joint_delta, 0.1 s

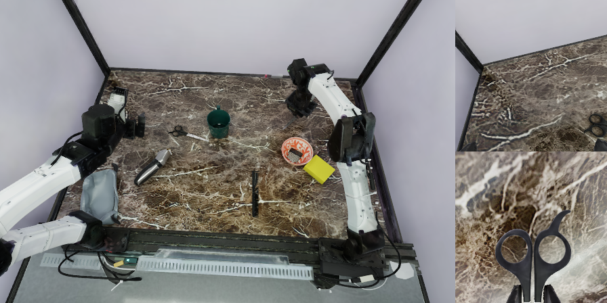R joints 21 148 140 -76 8 57, 501 -266 52, 13 -11 -99, -65 -76 0, 17. L joints -23 62 39 -4 -22 3, 351 321 219, 91 2 -42, -7 -98 -21, 91. Camera -121 -11 866, 48 1 -88, 5 -100 1

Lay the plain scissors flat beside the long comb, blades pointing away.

R510428493465499453483
